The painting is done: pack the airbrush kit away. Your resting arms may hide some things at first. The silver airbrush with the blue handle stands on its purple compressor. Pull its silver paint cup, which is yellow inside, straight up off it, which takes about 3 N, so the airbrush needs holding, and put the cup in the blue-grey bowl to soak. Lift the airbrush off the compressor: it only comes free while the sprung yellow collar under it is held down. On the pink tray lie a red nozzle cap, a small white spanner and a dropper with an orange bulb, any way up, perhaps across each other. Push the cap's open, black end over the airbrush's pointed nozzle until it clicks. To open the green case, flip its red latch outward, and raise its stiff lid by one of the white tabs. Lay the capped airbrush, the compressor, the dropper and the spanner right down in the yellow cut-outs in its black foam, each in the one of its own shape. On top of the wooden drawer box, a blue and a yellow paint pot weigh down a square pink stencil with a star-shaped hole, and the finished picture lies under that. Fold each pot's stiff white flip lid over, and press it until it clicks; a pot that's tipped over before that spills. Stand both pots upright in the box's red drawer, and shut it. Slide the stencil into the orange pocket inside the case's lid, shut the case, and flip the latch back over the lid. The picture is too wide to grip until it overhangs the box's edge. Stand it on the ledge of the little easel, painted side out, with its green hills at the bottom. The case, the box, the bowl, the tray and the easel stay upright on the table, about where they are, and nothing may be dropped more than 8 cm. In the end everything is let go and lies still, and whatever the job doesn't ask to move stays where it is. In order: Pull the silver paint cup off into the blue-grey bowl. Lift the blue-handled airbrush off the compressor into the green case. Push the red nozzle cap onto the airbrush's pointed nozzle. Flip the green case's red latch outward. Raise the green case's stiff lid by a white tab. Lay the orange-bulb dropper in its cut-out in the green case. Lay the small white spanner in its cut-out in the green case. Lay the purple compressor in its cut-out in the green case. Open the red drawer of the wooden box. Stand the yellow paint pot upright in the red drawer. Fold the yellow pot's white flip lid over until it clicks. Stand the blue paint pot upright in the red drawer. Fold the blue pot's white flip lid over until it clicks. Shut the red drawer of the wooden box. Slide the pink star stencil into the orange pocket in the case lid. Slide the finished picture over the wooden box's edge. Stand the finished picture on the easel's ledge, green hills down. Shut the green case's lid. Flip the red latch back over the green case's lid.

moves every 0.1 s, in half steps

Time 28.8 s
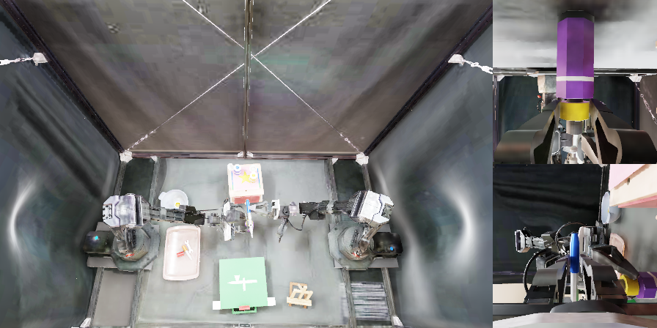C564 R510767332400500496500600501013 L515788322591541502497501600028

R497494500 L490522500499500506490
L490522500500500507490
L490522500500500507490
L489524498500500507490
L490522500500500507490
L490522500500500507490
L490522500500500507490
L490522500
R501486504505504494490 L490522500500500507525
R499468508510510490490 L490522500500500507525
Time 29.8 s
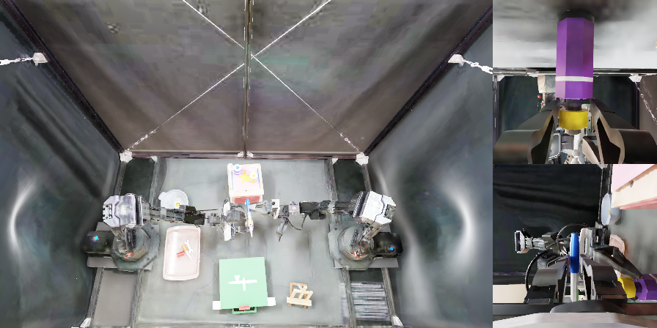C564 R510765333400502498502600502013 L515788322591541502497501600039

R497468512519514483490 L490522500500500507521
R495482514526518478490 L490520500499500506505
R495492516527520472490 L484502499
R495492519524520469490 L476484498
R495490519521518469490 L450474497500498507500
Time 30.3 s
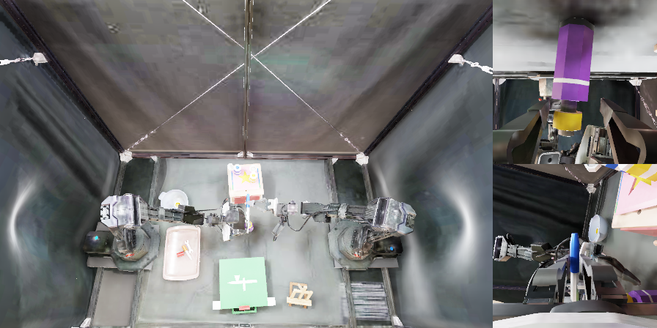C564 R510761336403520514523596519013 L513788321590544502498501600052

R496490521519516468490 L430470493500498507500
R496494515512512476490 L437474493
R495494514509508476490 L434488485498494511500
R494492515507508472490 L426502476497490522500
R494490515507506472490 L428504472495490524500
